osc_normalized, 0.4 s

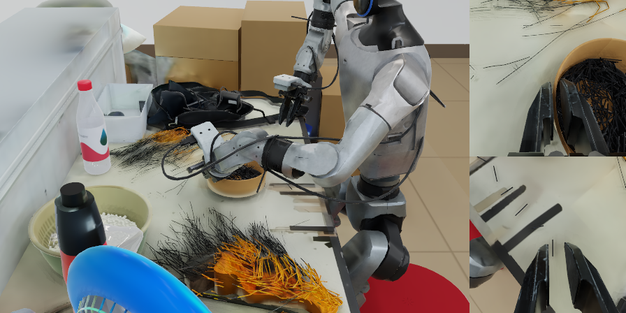R 133 -225 67, 41 42 -81, 70 -71 -1, 14. L 341 -27 47, 24 -73 -64, -90 -42 14, 6. Camera 367 914 612, -8 -87 -49, -100 9 0

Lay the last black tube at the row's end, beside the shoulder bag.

[0.000, 0.000, 0.000, 0.000, 0.000, 0.000, 0.66, 0.002, 0.039, -0.019, 0.000, 0.000, 0.000, 0.90]
